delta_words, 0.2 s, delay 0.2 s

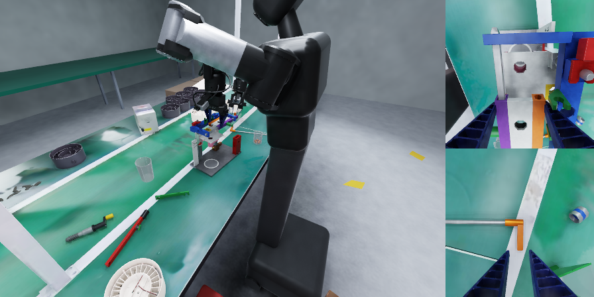R 74 562 1192, -17 92 -36, -98 -11 19, 29. L -35 425 826, -5 100 -7, -79 0 62, 64. Camera 644, 0 56 83, 100 0 0

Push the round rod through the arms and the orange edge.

R left 1 down 15 away 22 tipnear 5 cw 1 tipright 1 open 1 L right 0 tipaway 0 close 41
